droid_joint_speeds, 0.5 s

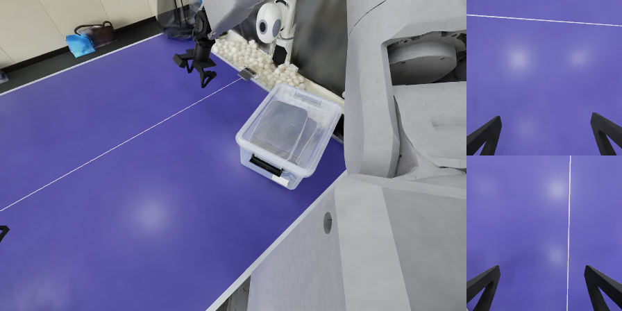R joints 13 -116 35 86 -60 -1 36, 430 -725 254, 30 9 -95, 73 -66 17, 90. L joints 73 18 -86 -50 73 45 23, 800 -50 215, 23 -57 -79, -71 -65 26, 90. Torso joints -255. Base. Head -80 56. Camera 168 -49 775, 9 -54 -84, -99 -17 0

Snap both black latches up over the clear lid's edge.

[0.19, -0.29, 0.02, 0.03, 0.21, -0.05, 0.30, 0.01, 0.00, 0.00, 0.00, 0.00, 0.00, 0.00, 0.00, 0.01, 0.000, 0.000, 0.000, 0.000, 0.00, 0.00]
